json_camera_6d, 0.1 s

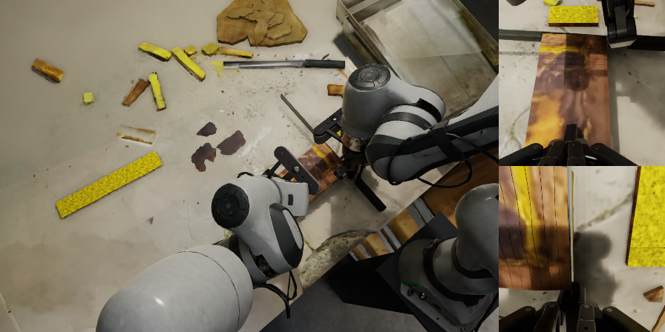R 268 28 942, 16 52 84, 77 -59 22, 17. L 103 60 905, 39 -1 92, 64 73 -26, 1. Camera 943, 0 -31 -95
{"right": {"position": [0.268, 0.028, 0.942], "rotation": [-0.612, -0.613, 0.501, 0.775, -0.593, 0.221], "gripper": 0.017}, "left": {"position": [0.103, 0.060, 0.905], "rotation": [0.666, -0.688, -0.289, 0.637, 0.726, -0.258], "gripper": 0.001}}

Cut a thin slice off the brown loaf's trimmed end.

{"right": {"position": [0.257, 0.042, 0.940], "rotation": [-0.615, -0.619, 0.489, 0.769, -0.608, 0.198], "gripper": 0.000}, "left": {"position": [0.094, 0.054, 0.891], "rotation": [0.663, -0.685, -0.302, 0.642, 0.728, -0.242], "gripper": 0.000}}
